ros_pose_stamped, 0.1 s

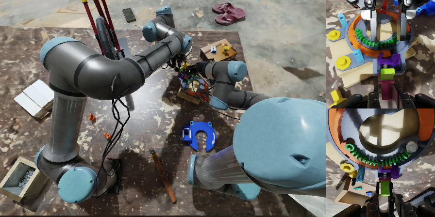R 559 -145 153, 56 45 -70, -63 78 0, 32. L 615 -103 84, -40 -30 -86, -60 80 0, 28. Camera 82 12 780, 36 -3 -93, -1 -100 2
right_pose: {position: {x: 0.5593, y: -0.1451, z: 0.1526}, orientation: {x: -0.305, y: 0.869, z: 0.128, w: 0.368}}
right_gripper: {position: 0.0322}
left_pose: {position: {x: 0.6149, y: -0.1028, z: 0.0841}, orientation: {x: 0.308, y: -0.915, z: 0.083, w: 0.247}}
left_gripper: {position: 0.0284}

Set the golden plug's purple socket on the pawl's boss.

right_pose: {position: {x: 0.5621, y: -0.1497, z: 0.1523}, orientation: {x: -0.302, y: 0.872, z: 0.127, w: 0.364}}
right_gripper: {position: 0.0564}
left_pose: {position: {x: 0.6173, y: -0.1007, z: 0.0893}, orientation: {x: 0.308, y: -0.915, z: 0.083, w: 0.246}}
left_gripper: {position: 0.0290}
